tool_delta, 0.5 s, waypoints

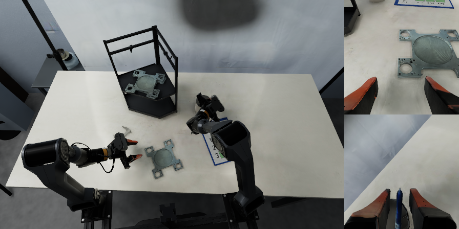R 192 821 574, 47 36 81, 59 55 -59, 30. L -182 874 340, 77 55 32, 38 0 -92, 64. Camera 920, -2 86 52, 100 2 0

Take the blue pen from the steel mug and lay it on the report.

R500500500500500500470 L501500500500500500501
